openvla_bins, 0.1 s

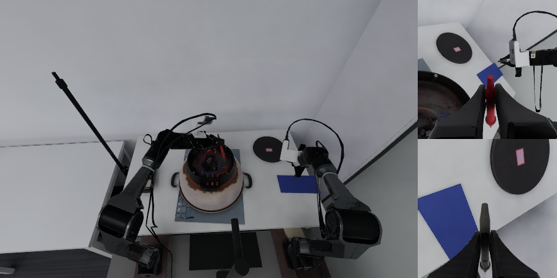R 402 112 849, 13 25 96, 27 -94 21, 9. L 42 13 715, 86 2 51, 51 3 -86, 10. Camera 891, -2 -65 -76

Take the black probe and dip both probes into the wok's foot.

131 132 133 121 128 124 0 128 128 128 128 128 128 0
